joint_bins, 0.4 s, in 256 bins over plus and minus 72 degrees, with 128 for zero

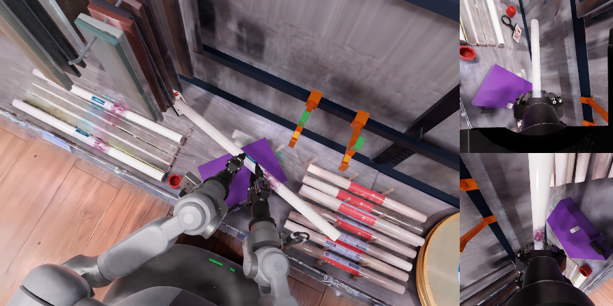R joints -67 73 -5 108 119 13 19, 469 44 205, 80 48 -37, -49 13 -86, 28. L joints 64 -75 -2 -118 -88 -22 -61, 477 94 211, 74 -5 -67, 65 -18 74, 29. Camera 181 -19 1291, 26 13 -96, 45 -89 0

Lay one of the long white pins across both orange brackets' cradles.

128 128 128 128 128 128 128 43 128 128 128 128 128 128 128 129
